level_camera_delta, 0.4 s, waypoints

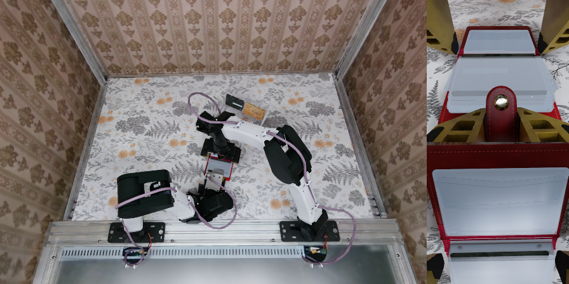R -1 920 445, -3 100 0, 97 3 -23, 94. L -19 936 365, 20 42 89, 97 3 -23, 21. Camera 954, -3 87 49, 100 3 0

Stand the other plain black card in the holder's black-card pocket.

R500506502500500501501 L500500500500500500479
